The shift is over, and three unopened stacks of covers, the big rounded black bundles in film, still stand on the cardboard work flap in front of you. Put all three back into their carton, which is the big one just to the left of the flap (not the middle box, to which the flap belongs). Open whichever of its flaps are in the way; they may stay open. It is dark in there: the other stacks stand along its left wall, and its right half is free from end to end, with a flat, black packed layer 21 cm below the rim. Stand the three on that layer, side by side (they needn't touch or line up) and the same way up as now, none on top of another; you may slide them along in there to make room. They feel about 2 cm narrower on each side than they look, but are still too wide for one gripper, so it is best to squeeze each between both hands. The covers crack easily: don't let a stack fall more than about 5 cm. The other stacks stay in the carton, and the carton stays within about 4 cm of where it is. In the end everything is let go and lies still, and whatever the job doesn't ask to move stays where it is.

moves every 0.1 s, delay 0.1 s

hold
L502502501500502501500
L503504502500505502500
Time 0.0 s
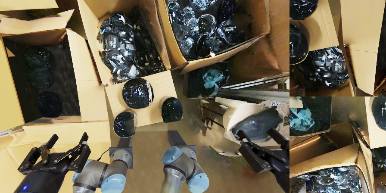C597 R583581216499587550400500497087 L444587211498590545400499497088

L506506504499508503500
L507508505499511504500
L510510506499513505500
L511512507499516506500
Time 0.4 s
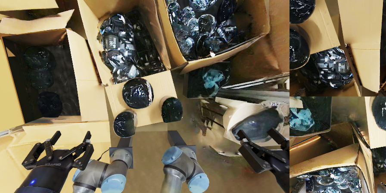C597 R583581216499587550400500497087 L446589212499590544400495508088

L513514508498518507500
L514516508498520508500
L516517508499522509500
L517518508499524509500
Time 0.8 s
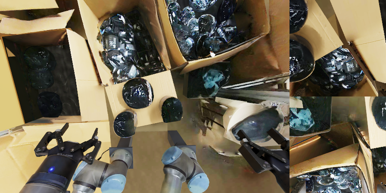C597 R583581216499587550400500497087 L451594215501591542406486531088

L518520509499526510500
L519521508499527510500
L521522508499529510500
L521523507499530510500
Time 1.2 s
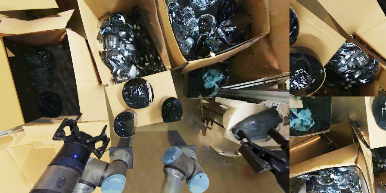C597 R583581216499587550400500497087 L457601218503591541423476559088

L522524507499531511500
L522525505499531511500
L522525504500532511500
L522526503500533510500
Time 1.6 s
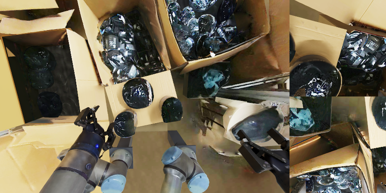C597 R583581216499587550400500497087 L465610220506592538456468584088

L522526503500533510500
L523526502500533511500
L522526501500533511500
L522526499501533510500
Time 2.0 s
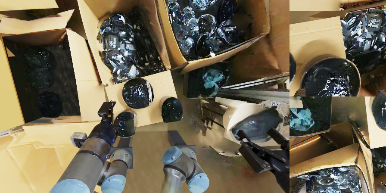C597 R583581216499587550400500497087 L473619221509593535499465594088

L521526498501533509500
L521525497501533509500
L519524497501532509500
L518524496501531509500
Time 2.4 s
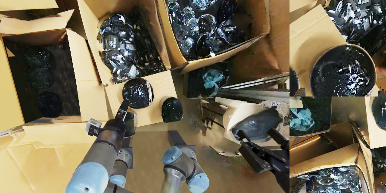C597 R583581216499587550400500497087 L481628221512594532541466585088

L517523495501530508500
L517522495501529507500
L516521495501528507500
L515520494501526506500
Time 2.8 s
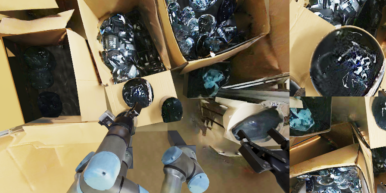C597 R583581216499587550400500497087 L487636219514595528573471562088

L513519494501524506500
L512517494501522505500
L510515495501521505500
L509513495501519504500
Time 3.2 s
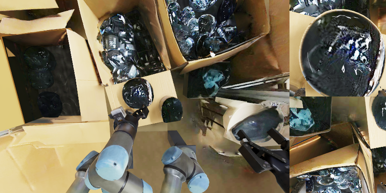C597 R583581216499587550400500497087 L492643217515596525590476537088

L508512495501516503500
L507510495501513503500
L505508496501510502500
L504506498501508502500
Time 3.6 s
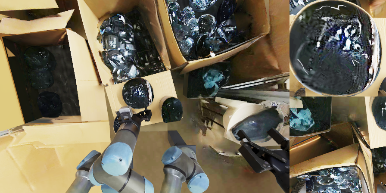C597 R583581216499587550400500497087 L495647216516596524596480518088

L502504499500505501500
L501502499
hold
hold
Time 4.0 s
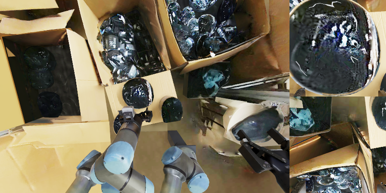C597 R583581216499587550400500497087 L495648215516596523597481512088

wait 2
R499501502
R496502509498499502500
R492505520495499505500
R486509531491498507500
R478516541488497508500
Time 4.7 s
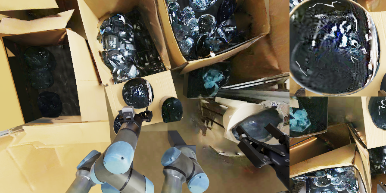C597 R581582221495588547400497496087 L495648215516596523597481512088

R468524550486497508500
R457533557484497507500
R444542561482497505500
R430552562481496503500
